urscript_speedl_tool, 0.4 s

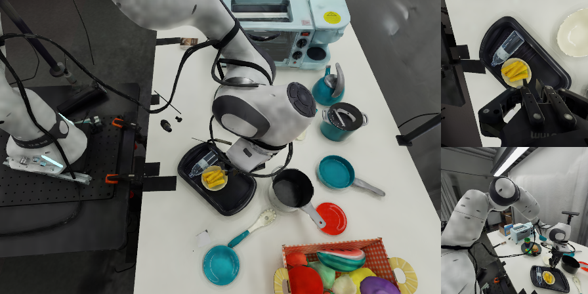R 33 652 250, -31 95 -2, 95 31 0, 23. Camera 747, 0 89 45, 100 0 0

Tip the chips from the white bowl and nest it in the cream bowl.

speedl(in_tool([0.013, 0.003, 0.009, 0.01, -0.07, -0.22]), a=5)
rq_move(188)
